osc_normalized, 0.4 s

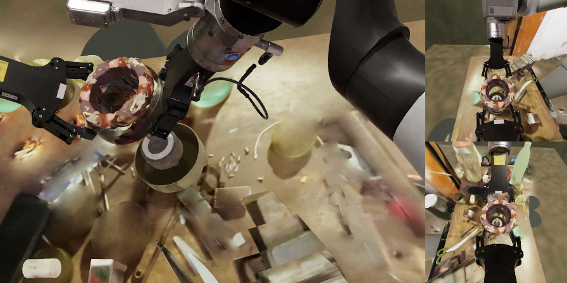R 475 89 186, -2 71 -70, 100 3 0, 69. L 472 190 183, 2 -71 -71, -100 -4 1, 69. Camera 156 -217 715, 42 36 -83, 16 -93 -33

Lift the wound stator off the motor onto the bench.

[0.019, -0.257, 0.142, -0.004, 0.009, -0.049, -0.78, 0.026, -0.251, 0.145, 0.001, 0.001, -0.061, -0.81]
